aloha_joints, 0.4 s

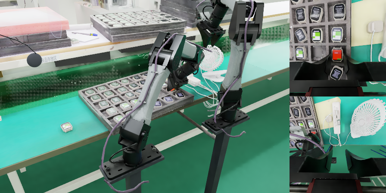R joints -28 89 97 -76 -12 -26, 283 -361 241, 42 1 -91, 0 -100 -1, 47. L joints -63 134 109 -49 -44 -58, 306 -165 41, 71 14 -70, 8 -99 -12, 39. Camera -495 484 584, 74 -45 -50, -52 -85 0
[-1.103, 2.346, 1.895, -0.854, -0.769, -1.021, 0.45, -0.491, 1.552, 1.701, -1.333, -0.209, -0.454, 0.54]

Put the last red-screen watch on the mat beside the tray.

[-1.091, 2.230, 1.875, -0.838, -0.738, -1.019, 0.31, -0.491, 1.552, 1.701, -1.333, -0.209, -0.454, 0.53]
